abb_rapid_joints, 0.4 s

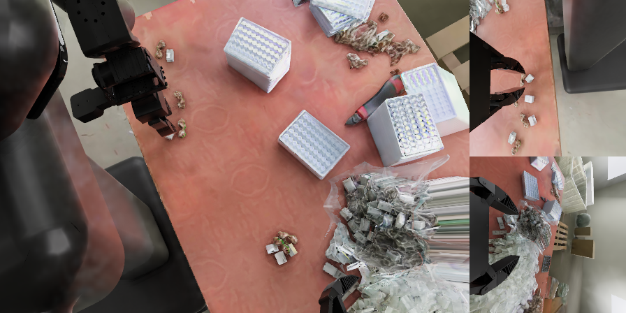R joints 30 -8 -22 -130 1 39 36, 367 -339 188, 79 21 -57, 25 -97 0, 94. L joints -7 55 -57 -123 -83 -33 -61, 179 150 53, 14 -11 -98, 16 98 -9, 34. Camera 167 -207 952, 12 24 -96, 90 -44 0
T_ROB_R: MoveAbsJ [30.4,-7.7,-22.1,-129.6,1.1,38.7,36.2], vmax, fine, tool0;
T_ROB_R: g_MoveTo 94.4;
T_ROB_L: MoveAbsJ [-6.9,55.3,-57.3,-122.6,-82.5,-32.7,-60.6], vmax, fine, tool0;
T_ROB_L: g_MoveTo 34.4;

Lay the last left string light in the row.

T_ROB_L: MoveAbsJ [7.8,57.5,-49.4,-126.2,-75.6,-3.1,-63.6], vmax, fine, tool0;
T_ROB_L: g_MoveTo 34.6;
